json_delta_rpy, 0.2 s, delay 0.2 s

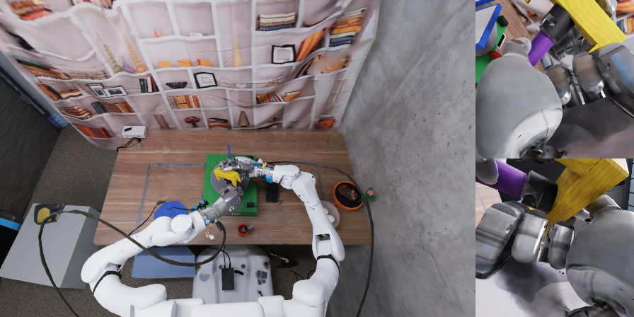R 505 33 435, -48 83 30, -52 -54 66, 11, tips -45 -153 228, -45 -172 228, -19 -137 132, 1 -142 128, 18 -151 119. L 455 -4 358, 95 6 -31, 18 -92 35, 19, tips -76 150 220, -77 180 221, -42 139 132, -21 145 131, -2 149 119. Camera 58 -13 1304, 49 -2 -87, -1 -100 1

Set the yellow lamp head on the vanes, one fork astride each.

{"right": {"position": {"x": -0.7, "y": 0.3, "z": -0.8}, "rotation": {"roll": -0.1, "pitch": 0.1, "yaw": 0.1}, "grip": 0.00}, "left": {"position": {"x": 0.4, "y": -0.1, "z": 0.1}, "grip": 0.00}}
